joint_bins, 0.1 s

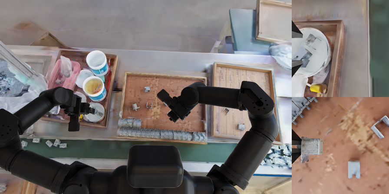R joints 72 -145 -56 -110 -139 52 -41, 341 -125 163, 2 -2 -100, 71 -70 2, 6. L joints 66 108 42 -98 -49 -48 -23, 365 354 119, 10 -20 -98, -1 98 -20, 38. Camera 47 19 1227, 36 2 -93, 5 -100 0

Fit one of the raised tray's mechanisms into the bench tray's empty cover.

126 132 129 127 126 127 126 0 128 128 128 128 128 128 128 91
